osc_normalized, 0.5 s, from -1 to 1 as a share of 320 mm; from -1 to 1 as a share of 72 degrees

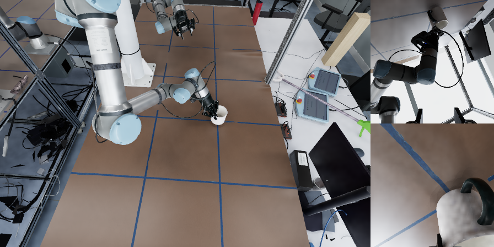R 570 -439 85, 51 -27 -81, 62 78 13, 10. L 373 -99 397, 26 -95 -16, 92 19 35, 50. Camera 417 -1131 1001, -2 57 -82, 100 6 1

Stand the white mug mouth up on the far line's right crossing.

[0.001, 0.000, -0.013, 0.000, 0.000, 0.000, 1.00, 0.000, 0.000, 0.000, 0.000, 0.000, 0.000, -0.14]
